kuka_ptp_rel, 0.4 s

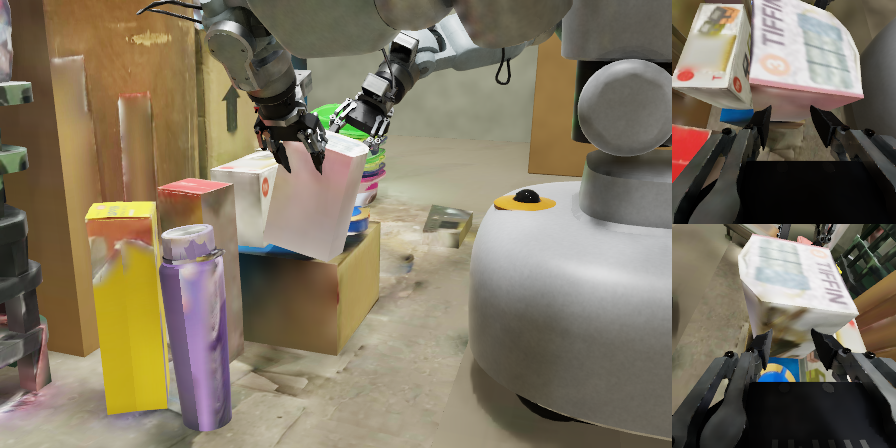R joints -41 43 -14 99 2 1 -41, 427 -24 313, 26 79 -56, 91 -1 41, 50. L joints 28 -41 14 -91 -11 19 67, 433 114 315, 1 -65 -76, -100 -2 0, 49. Camera 53 1054 529, 32 -90 -29, -94 -33 0

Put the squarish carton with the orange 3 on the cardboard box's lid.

R: PTP_REL {A1 2.33, A2 2.75, A3 -0.61, A4 -5.72, A5 -0.24, A6 2.95, A7 -1.07}
R: GRIP(50.4)
L: PTP_REL {A1 -2.30, A2 -2.79, A3 1.27, A4 4.82, A5 1.65, A6 -1.67, A7 0.48}
L: GRIP(48.8)
